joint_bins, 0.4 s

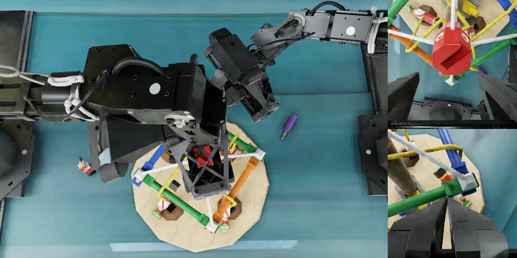R joints -23 1 21 54 50 -87, 47 -20 192, -40 62 -67, 83 55 1, 0. L joints -6 22 -40 0 102 161, -54 -6 292, -1 -10 -99, 98 20 -3, 59. Camera -160 12 775, 28 -1 -96, 0 -100 1

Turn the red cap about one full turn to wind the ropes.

128 128 128 128 128 128 0 128 128 128 128 128 128 219
